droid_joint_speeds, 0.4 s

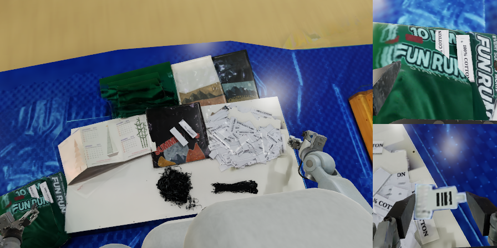R joints -93 47 32 98 67 -24 30, 349 -500 121, 52 -26 -82, -44 -90 1, 63. L joints 102 -61 -79 -75 -28 22 29, 204 730 165, 64 28 -72, 40 -92 0, 101. Camera 103 66 1190, 35 -5 -94, -14 -99 0

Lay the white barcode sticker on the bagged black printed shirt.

[0.23, 0.00, -0.41, 0.14, -0.14, -0.07, 0.07, 0.44, 0.00, 0.00, 0.00, 0.00, 0.00, 0.00, 0.00, 0.00]
